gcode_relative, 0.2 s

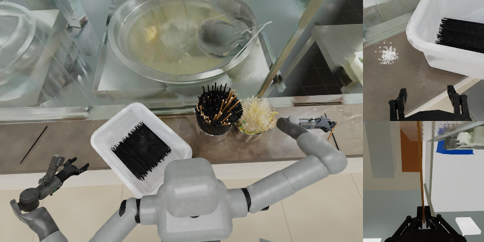R 328 -797 219, -1 -99 -14, 100 0 -6, 4. L 260 545 174, 71 -38 -59, -47 -88 -1, 72. Camera -27 30 1112, 45 -2 -89, -9 -100 -2

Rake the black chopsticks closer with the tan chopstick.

T1 G91 G1 X2.5 Y27.6 Z-0.4 A0.6 B0.8 C3.5 S0.0
